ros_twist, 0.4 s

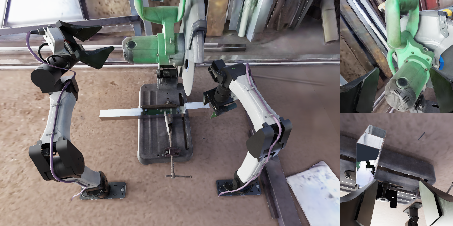R 308 -180 195, 8 -4 -100, -93 -36 -6, 67. L 378 216 527, 38 -81 44, -80 -53 -28, 81. Camera -121 23 910, 50 -2 -86, -3 -100 1

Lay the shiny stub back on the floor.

right_twist: {linear: {x: 0.076, y: 0.019, z: -0.017}, angular: {x: 0.06, y: 0.01, z: -0.32}}
right_gripper: {position: 0.069}
left_twist: {linear: {x: 0.000, y: 0.000, z: 0.000}, angular: {x: 0.00, y: 0.00, z: 0.00}}
left_gripper: {position: 0.080}
